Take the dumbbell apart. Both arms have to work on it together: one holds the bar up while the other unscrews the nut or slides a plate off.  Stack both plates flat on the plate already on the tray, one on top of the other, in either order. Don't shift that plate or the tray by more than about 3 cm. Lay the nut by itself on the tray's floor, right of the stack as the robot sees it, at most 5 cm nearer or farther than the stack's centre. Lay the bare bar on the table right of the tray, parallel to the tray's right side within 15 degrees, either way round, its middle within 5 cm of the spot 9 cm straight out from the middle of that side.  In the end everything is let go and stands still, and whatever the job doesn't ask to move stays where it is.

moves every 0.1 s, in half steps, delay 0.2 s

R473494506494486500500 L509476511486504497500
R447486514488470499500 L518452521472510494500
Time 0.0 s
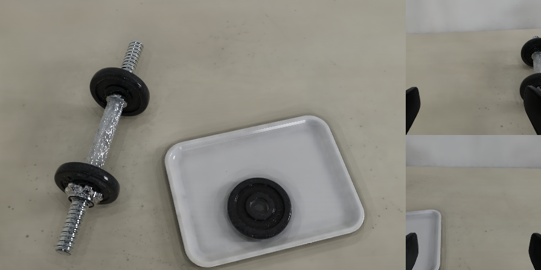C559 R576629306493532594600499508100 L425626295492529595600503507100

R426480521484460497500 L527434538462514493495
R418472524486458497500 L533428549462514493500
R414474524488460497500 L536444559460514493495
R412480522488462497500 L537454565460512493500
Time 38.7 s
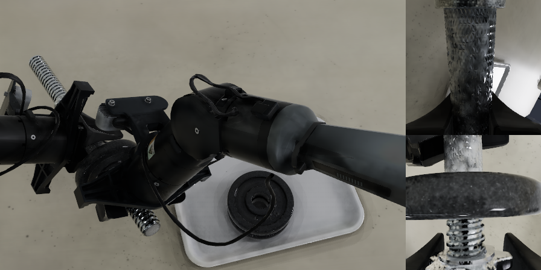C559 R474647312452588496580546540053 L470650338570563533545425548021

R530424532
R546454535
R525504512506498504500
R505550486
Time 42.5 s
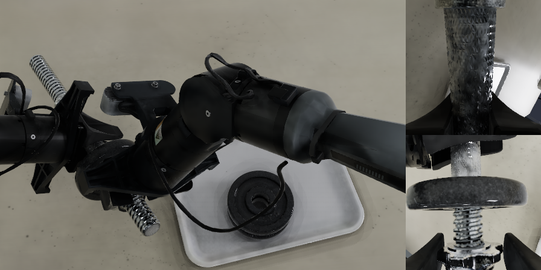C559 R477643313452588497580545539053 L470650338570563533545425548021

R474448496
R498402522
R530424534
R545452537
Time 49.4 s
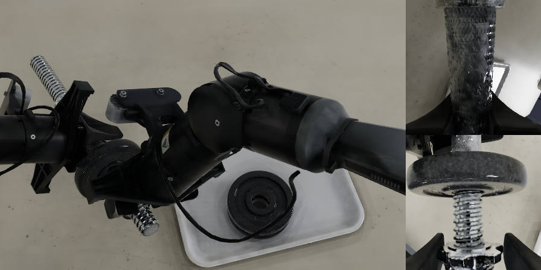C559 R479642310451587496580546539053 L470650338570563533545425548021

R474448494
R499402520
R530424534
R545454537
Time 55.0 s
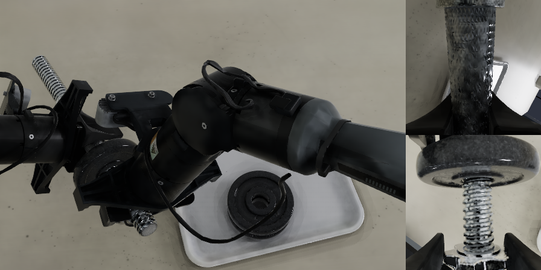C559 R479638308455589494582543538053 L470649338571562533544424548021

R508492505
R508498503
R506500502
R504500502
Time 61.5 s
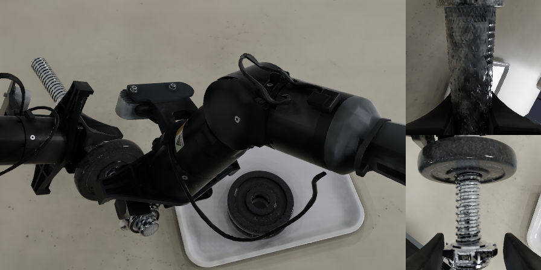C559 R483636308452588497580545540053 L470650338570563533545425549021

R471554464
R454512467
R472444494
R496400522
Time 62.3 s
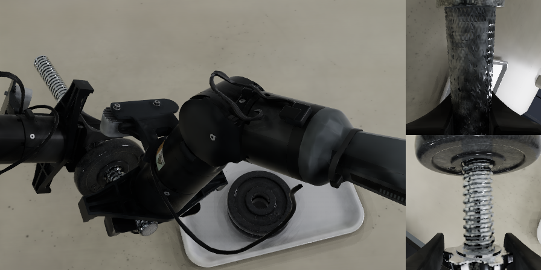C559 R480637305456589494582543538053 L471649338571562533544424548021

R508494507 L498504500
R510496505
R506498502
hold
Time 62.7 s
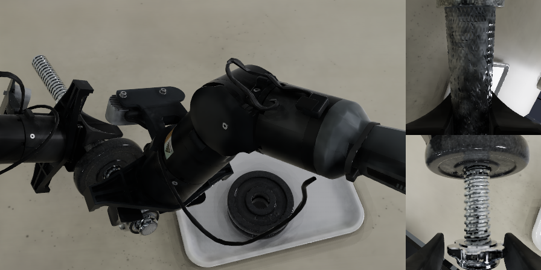C559 R482635307454589496581544540053 L470650339570563534545425548021

L502498496
L502498496
hold
L502500496
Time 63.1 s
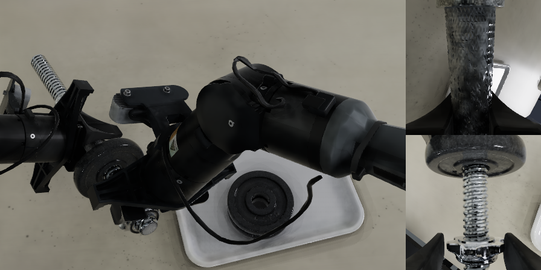C559 R482635307453588495580544540053 L470650339570563534545425548021

hold
hold
hold
hold
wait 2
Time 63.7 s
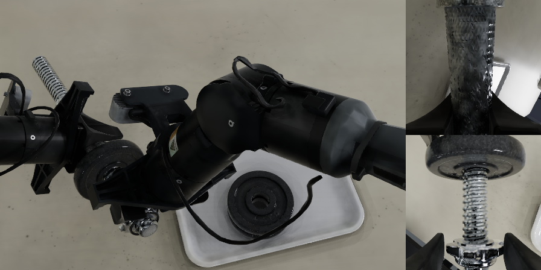C559 R482635307453588496580544540053 L470650338570563533545425548021

R500528494
R501558488
R496578478
R486584471
R470550468
R456510467
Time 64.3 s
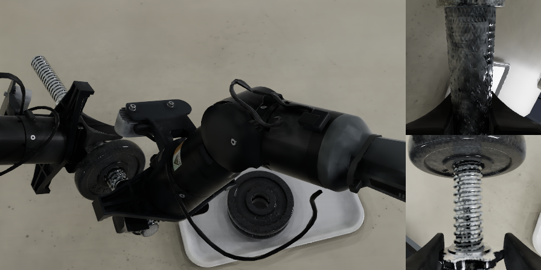C559 R482641305452587497580546540053 L470650338570563533545425548021

R474446494
R498400522
R530424534
R545452537504498504500 L498502504
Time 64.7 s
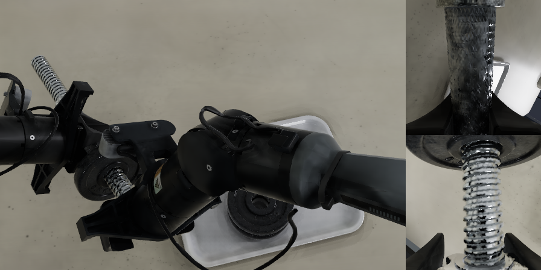C559 R478643302455589495581544539053 L471649338571562533544424548021

R525502514504498506500 L496504504
R505550486 L498502502
R488576471 L500500500
R485588465
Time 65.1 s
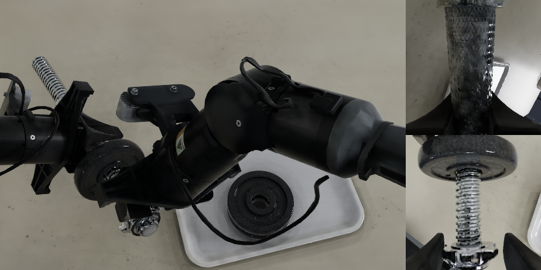C559 R483636308452588497580545539053 L470650338570563533545425548021

R471552464
R454510465 L502496498
R474444494
R498400522
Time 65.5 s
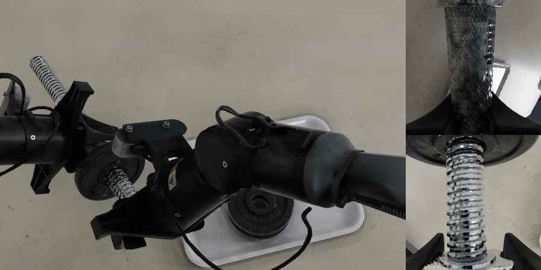C559 R480646302452588496580546540053 L470650338570563534545425548021

R529420536
R545450539504498504500 L498502502
R525504514506498504500 L496504504
R505550484 L496502504
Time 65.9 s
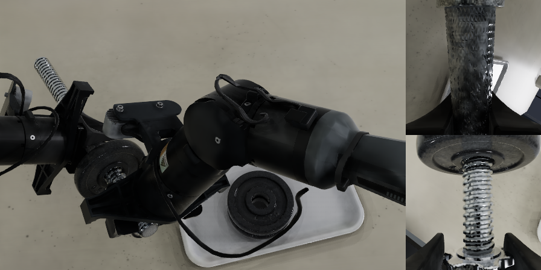C559 R481637305454589495581544539053 L471649338571562533544424549021

R490578469
R487588465
R471552464
R454508467
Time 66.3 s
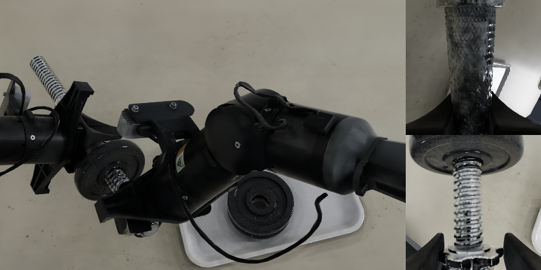C559 R482641305451587497580545540053 L470650338570563534545425548021

R472444494
R498400522
R530424534
R545452539
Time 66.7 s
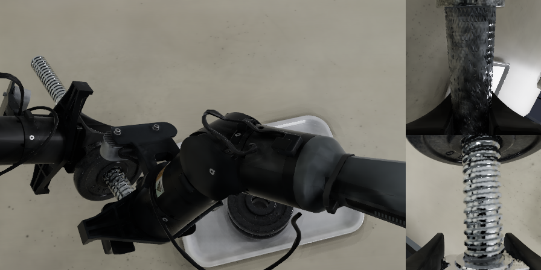C559 R479643302454589495581544539053 L470650338571563533544424548021

R525504516504498506500 L498504504
R507550486
R490576469
R487588463
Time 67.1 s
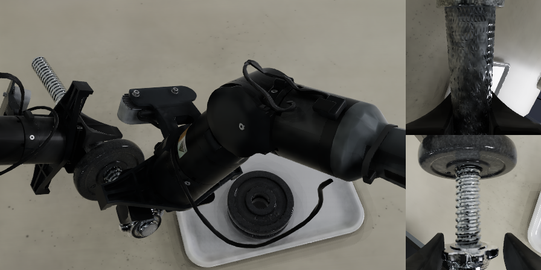C559 R484636307452588497580545540053 L470650338570563533545425548021

R471552464 L502496498
R454510467 L502496498
R472444494
R498400522
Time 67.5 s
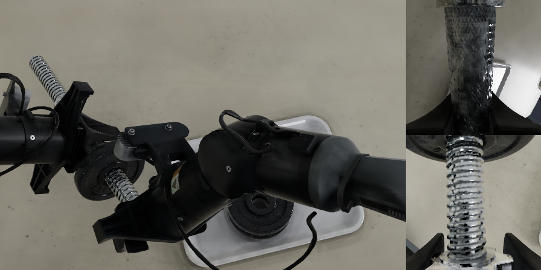C559 R480645302452587496579546540053 L470650338570564533545425548021

R530422534
R545450539 L498504502
R525502516504500504500 L496504504
R505550486 L498502502
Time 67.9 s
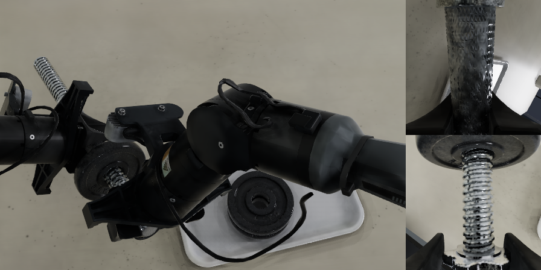C559 R482637304454589495581544539053 L471649338571562533544424549021

R490578471
R487588465
R471552464
R454508465
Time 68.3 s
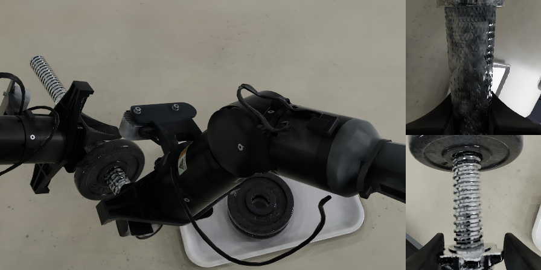C559 R483641304451587497580546539053 L470650338570563534545425548021

R472444494
R498400522
R527422536
R545450543506498504500 L498502502
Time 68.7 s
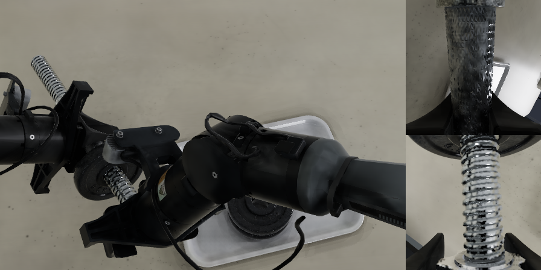C559 R480643300455589495581544538053 L470650338571563533545425548021

R525502518506498506500 L496504504
R507550488 L496504502
R488576471
R487588463
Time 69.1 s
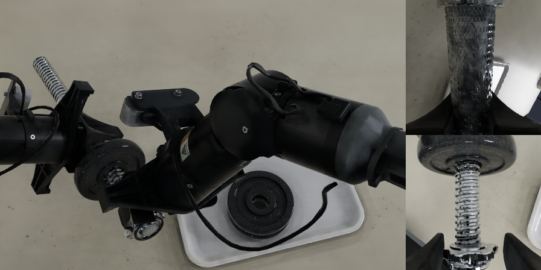C559 R484636306452588497580545539053 L470650338570563533545425548021

R471552464
R454510465
R472444494
R498400522
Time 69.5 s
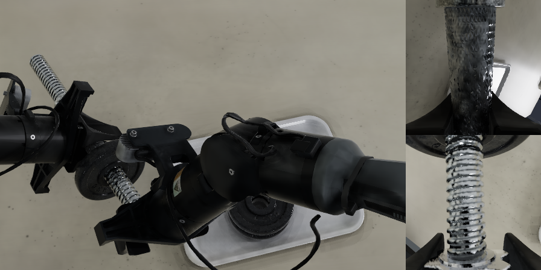C559 R481645301452588496580546539053 L470650338570563534545425548021

R512416525
R509440521504498504500 L498504502
R505466514506498506500 L498506502
R505484508 L498504502
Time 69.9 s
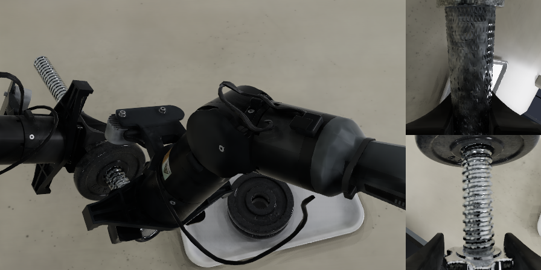C559 R482637303455589495582543538053 L471649338571562533544424548021

R508490505
R510494503
R508498503
R504500500
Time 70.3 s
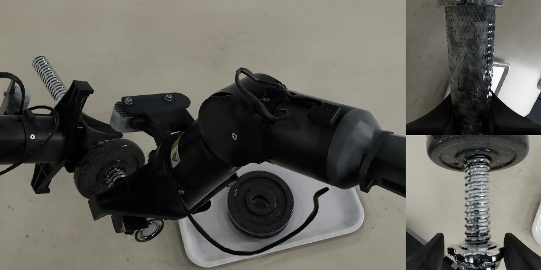C559 R483634304454588496580544540053 L470650338570563533545425548021

hold
hold
hold
R501526492
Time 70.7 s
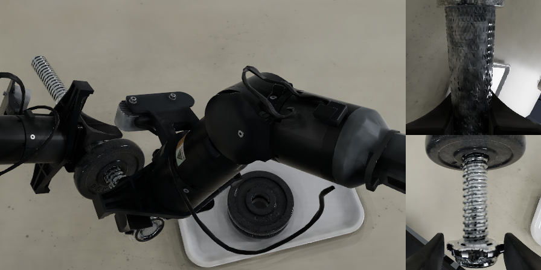C559 R484634305453588496580545540053 L470650338570563534545425548021

R503554484
R496576474
R488582469
R470548468
R454508467
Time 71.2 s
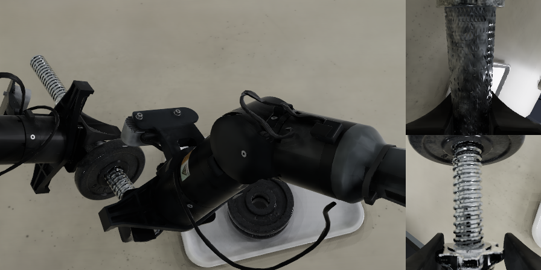C559 R484641303451587497580546540053 L470650338570563534545425548021

R472444494
R498400522
R529422536
R545452541 L496504504
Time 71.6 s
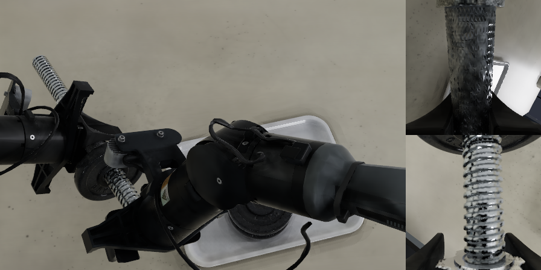C559 R480642299454589495581544539053 L471649338571562533544424548021

R525504516504500504500 L494506506
R507552486 L496502504
R490578471 L500500500
R487588465
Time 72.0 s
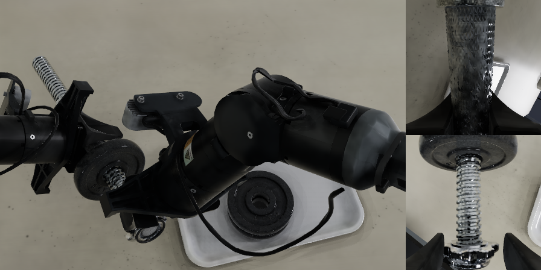C559 R485635305452588497580545539053 L470650338570563533545425548021

R470552466
R454510465
R472446494
R498400522
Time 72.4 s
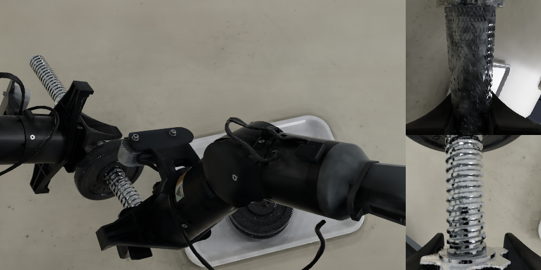C559 R482645300452588496580545539053 L470650338570563534545425548021

R512416527
R510440523504498506500 L498504504
R505468516506498506500 L496504504
R505488508 L496504504
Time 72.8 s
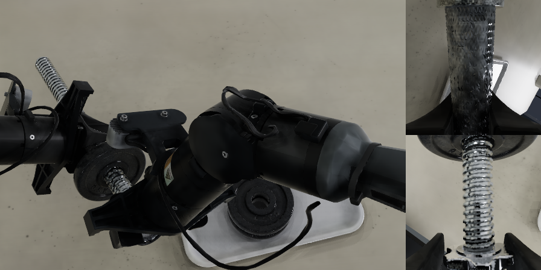C559 R482636301455589495582543538053 L471649338571562532544424548021

R508494505
R510498505
R508500503
R506500500
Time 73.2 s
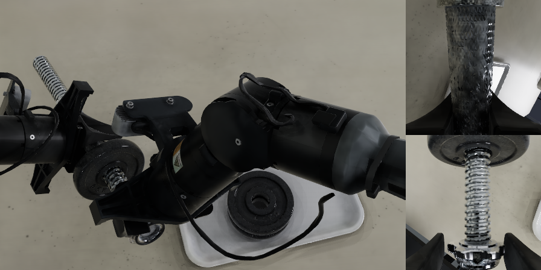C559 R483634303454589496580544540053 L470650338570563533545425548021

hold
hold
hold
hold
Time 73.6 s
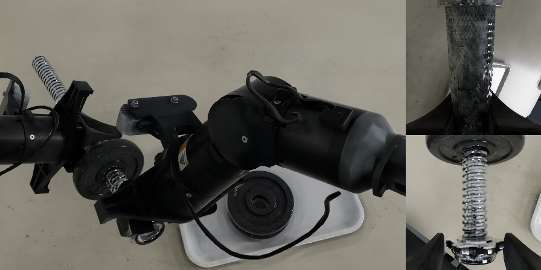C559 R484634303453588496580544540053 L470650338570563534545425548021

hold
R516476495500502500509
R533454490500502500509
R541442491498508500512
R545446491496512500508
R538460503496524500505
R531472510496534500500
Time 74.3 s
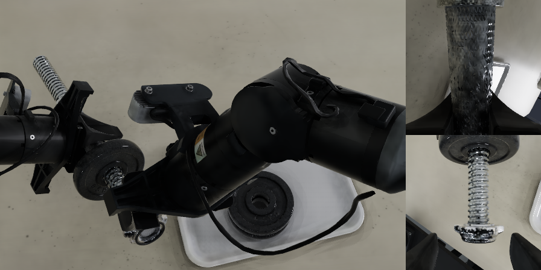C559 R488626303450587497580547538066 L470650338570563533545425548021

R527480518494544502500
R522482524494548506500
R518478527495550510500
R516476529497550512500
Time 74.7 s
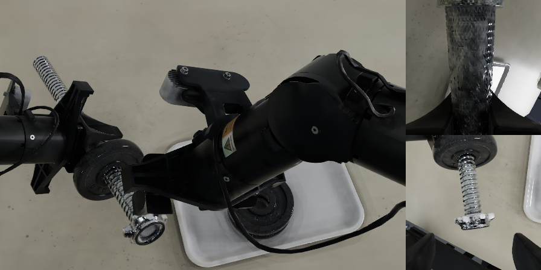C559 R492620304449586504585549521069 L470650338570563533545425548021

R516474529495548514500
R516474527495548516500
R516472527495546518500
R516470527495546520500
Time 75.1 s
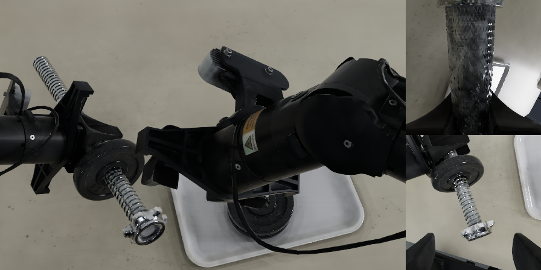C559 R495616308446583516583555496069 L470650338570563533545425548021

R516470525494546522500
R518468525494546524500
R518468523492544523500 L507484509488494493490
R516466521492542525500 L515468517479486486490
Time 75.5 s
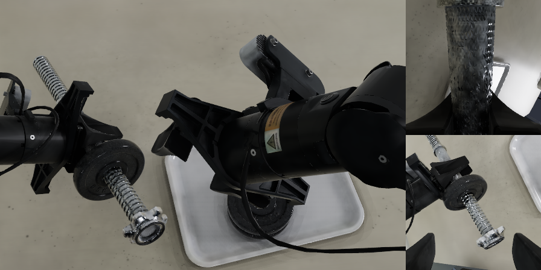C559 R497611311443577528573564474069 L470650338570563533545425548021

R516466521492542527500 L520454524469480480490
R517466519492540529500 L524448526466478477490
R517464519492540531500 L524446524466478477490
R517462517492538531500 L522448524466478477490
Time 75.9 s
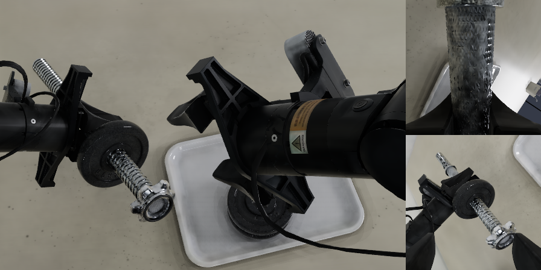C559 R500605314440570538554571455069 L472646341572562532535428559021

R517462515490536533500 L522448526467478480490
R517460513489534535500 L520448530467476480490
R511474509494522524500 L514462525479482486490
R506486506497512512500 L507476519490488493490
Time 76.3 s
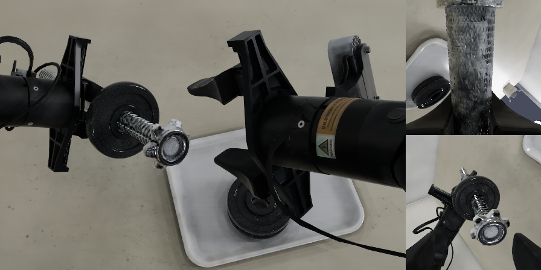C559 R503599317437561547529576441069 L476638344576558528519438576021

R502496506 L501488514500492498490
R500498504 L499494512
R500500504 L497494514504496502490
R500500504 L497492514504496502490
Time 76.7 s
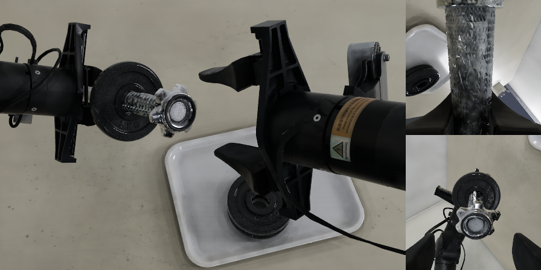C559 R504597317436558551519576437069 L478635345577557527512444582021

L497492512504496502490
L497492512504496500490
L497494510
L497494508
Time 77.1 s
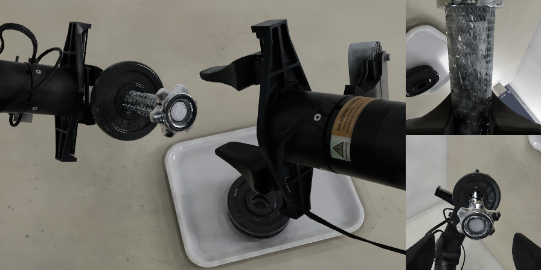C559 R504597317436557551519576438069 L478635346577557528513444582021

L500494506
L500494504
hold
hold
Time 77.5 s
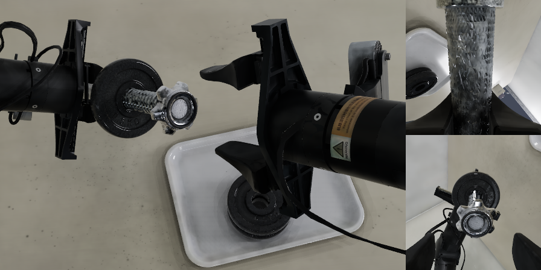C559 R504597318436557551518576438069 L477635347577557529512443581021

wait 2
R479514510509494493500
R460528519515488485500
R452536527515488483495
R452536527513490487495
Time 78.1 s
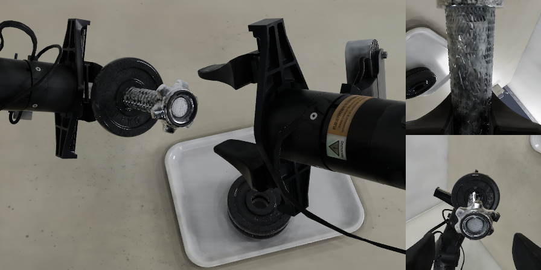C559 R503598319437558552521577440069 L477635347577557529512443581021

R458530527509494493500
R464526525504496498500
R475516516
R485506507
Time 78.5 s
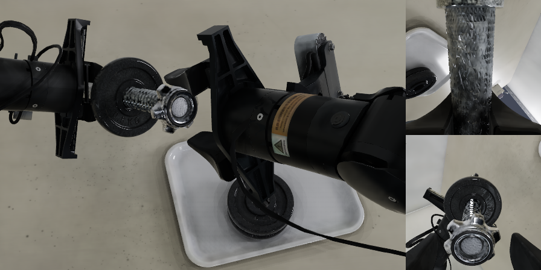C559 R495605323439559552529579446065 L477635347577557529512443581021

R494500502
hold
hold
R498498500500500500468
